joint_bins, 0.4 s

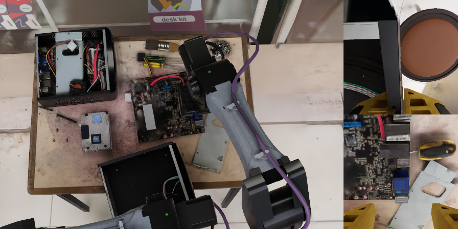R joints 25 109 89 -64 0 12, 351 -74 98, 11 4 -99, 20 -98 -2, 50. L joints -73 86 57 -59 1 -4, 70 -8 70, -1 -3 -100, -93 -36 2, 3. Camera 54 -22 1052, 27 1 -96, 6 -100 0

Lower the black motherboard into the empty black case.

128 128 128 128 128 128 136 128 128 128 128 128 130 0
